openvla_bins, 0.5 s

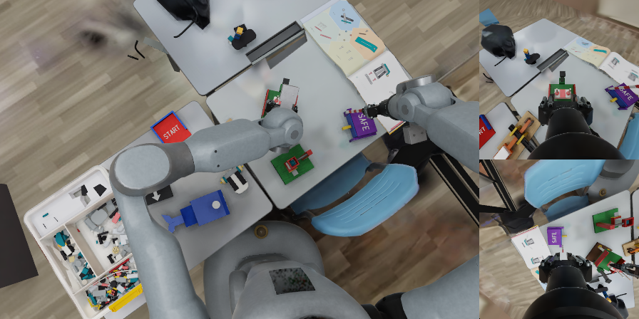R 389 -151 1004, -6 -10 99, -97 25 -4, 23. L 134 -181 1062, 11 -35 93, 98 21 -3, 51. Camera 1165, 0 -15 -99

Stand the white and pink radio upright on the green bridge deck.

127 126 148 128 128 128 58 128 132 144 130 126 128 27
